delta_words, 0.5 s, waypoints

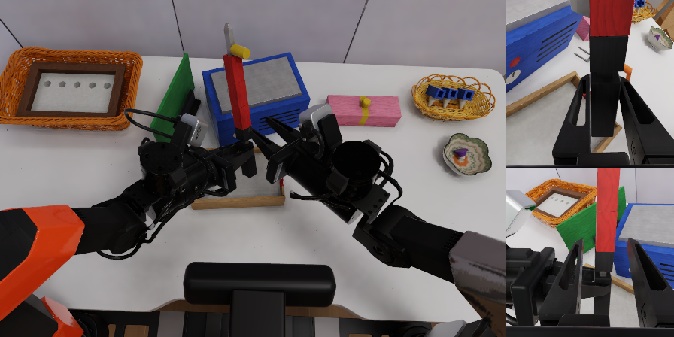R 24 519 307, -67 14 73, 73 26 63, 35. L -4 595 307, 74 27 62, 66 -46 -59, 22. Camera 744, 2 91 41, 100 -2 0

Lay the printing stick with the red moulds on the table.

R left 24 up 1 away 29 tipaway 1 cw 1 tipleft 1 open 1 L up 3 away 1 tipnear 10 ccw 4 tipright 9 close 22
